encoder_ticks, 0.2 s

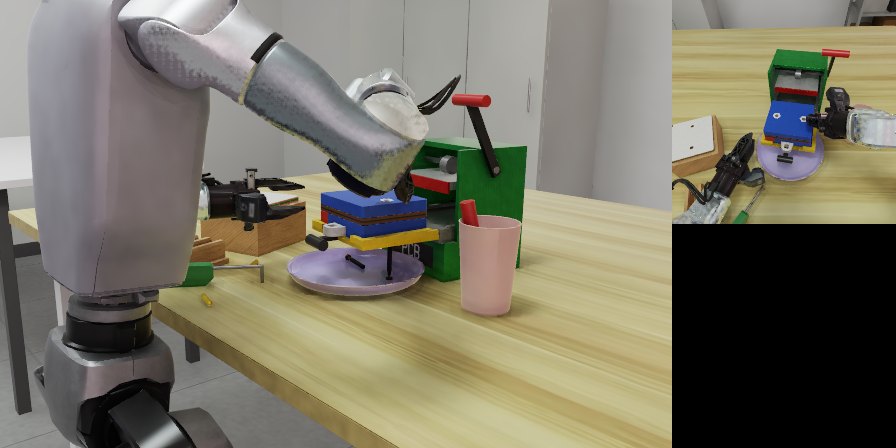R joints -43 -43 37 -14 106 37 -49, 337 -45 136, 64 38 -67, -24 92 29, 38. L joints -17 58 -69 -18 32 36 38, 294 116 108, 93 -35 -1, 1 0 100, 27. Camera -265 -676 291, 61 76 -22, 78 -62 0
1553,1555,2466,1890,3258,2473,1490,38,1856,2707,1266,1847,2407,2456,2478,27

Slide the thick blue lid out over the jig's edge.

1557,1558,2467,1895,3249,2473,1495,38,1836,2687,1266,1850,2406,2473,2449,27
